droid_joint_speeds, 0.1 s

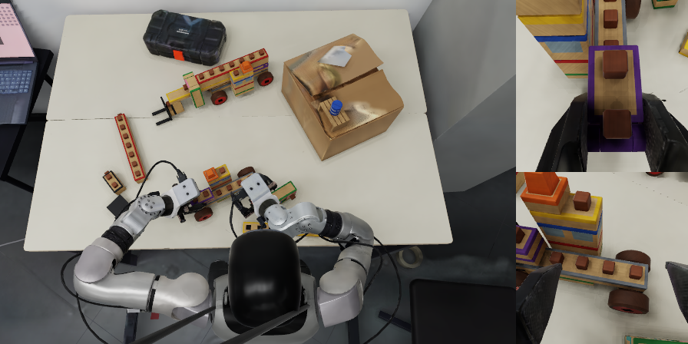R joints -54 -31 45 -33 93 47 -66, 285 39 126, 69 50 -53, 59 -81 1, 78. L joints -77 98 -97 -16 -64 1 -33, 262 164 82, 30 -65 -70, -91 -42 0, 31. Camera 14 3 1034, 32 0 -95, -2 -100 -1

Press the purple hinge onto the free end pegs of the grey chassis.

[0.00, 0.00, 0.00, 0.00, 0.00, 0.00, 0.00, 0.04, 0.04, -0.03, -0.02, 0.06, 0.03, -0.04, -0.01, 1.00]
